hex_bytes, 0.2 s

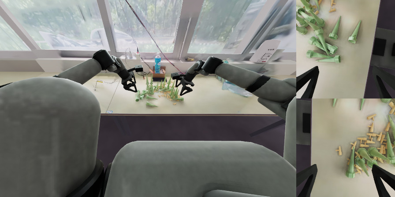R 217 371 449, -31 95 -2, -9 0 100, 89. L -85 330 435, 46 88 9, 18 0 -98, 89. Base. Camera 501, 0 71 70, 100 0 0

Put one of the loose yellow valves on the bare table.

80080080080080080002F80080080080080080002087A7F3800
